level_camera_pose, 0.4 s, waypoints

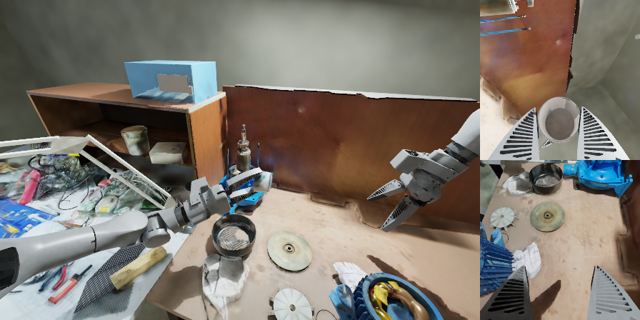R 439 448 450, -41 91 11, 26 0 97, 119. L 59 368 510, 90 -23 38, -12 -95 -30, 78. Base. Camera 651, 0 50 87, 100 0 0
R610612362459591511526500597119 L515592377590477538488405470078 B500500500

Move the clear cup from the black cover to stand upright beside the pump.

R610612362459591511526500597120 L540608369599501513507413451076
